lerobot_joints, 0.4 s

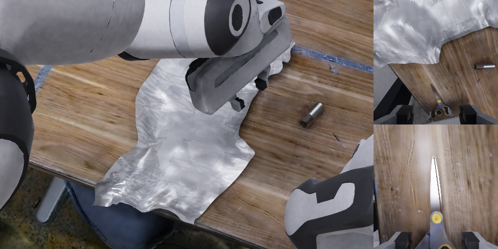R joints 11 15 -2 -155 1 170 -29, 393 -185 58, 0 0 -100, 99 -12 0, 50. L joints -5 9 -13 -128 -30 129 -17, 481 34 220, -18 -38 -91, 90 -43 0, 45. Camera 51 -12 889, 44 16 -88, 34 -94 0
{"right_j1.pos": 11.5, "right_j2.pos": 15.3, "right_j3.pos": -1.5, "right_j4.pos": -154.7, "right_j5.pos": 1.0, "right_j6.pos": 170.0, "right_j7.pos": -29.3, "right_grip.pos": 64, "left_j1.pos": -5.5, "left_j2.pos": 8.9, "left_j3.pos": -12.9, "left_j4.pos": -127.9, "left_j5.pos": -29.5, "left_j6.pos": 129.5, "left_j7.pos": -17.3, "left_grip.pos": 58}

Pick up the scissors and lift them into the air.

{"right_j1.pos": 10.8, "right_j2.pos": 16.4, "right_j3.pos": -1.0, "right_j4.pos": -154.2, "right_j5.pos": 0.9, "right_j6.pos": 170.5, "right_j7.pos": -29.8, "right_grip.pos": 64, "left_j1.pos": -5.7, "left_j2.pos": 9.9, "left_j3.pos": -13.1, "left_j4.pos": -127.2, "left_j5.pos": -30.2, "left_j6.pos": 129.8, "left_j7.pos": -17.4, "left_grip.pos": 58}
